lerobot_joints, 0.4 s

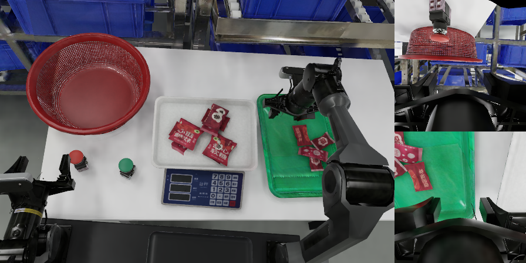R joints 2 107 -81 0 66 0, 376 -288 141, 10 -1 -100, -3 100 -1, 59. L joints 3 0 3 6 21 -9, 174 320 149, 95 12 -30, -14 99 -5, 86. Camera -26 4 857, 41 -6 -91, 7 -99 10
{"right_j1.pos": 1.6, "right_j2.pos": 106.7, "right_j3.pos": -81.4, "right_j4.pos": 0.1, "right_j5.pos": 66.0, "right_j6.pos": -0.2, "right_grip.pos": 69, "left_j1.pos": 2.6, "left_j2.pos": 0.0, "left_j3.pos": 2.6, "left_j4.pos": 5.7, "left_j5.pos": 20.9, "left_j6.pos": -8.6, "left_grip.pos": 100}

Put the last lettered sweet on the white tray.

{"right_j1.pos": -7.7, "right_j2.pos": 112.0, "right_j3.pos": -81.2, "right_j4.pos": 0.9, "right_j5.pos": 63.5, "right_j6.pos": -15.7, "right_grip.pos": 69, "left_j1.pos": 2.6, "left_j2.pos": 0.0, "left_j3.pos": 2.6, "left_j4.pos": 5.7, "left_j5.pos": 20.9, "left_j6.pos": -8.6, "left_grip.pos": 100}
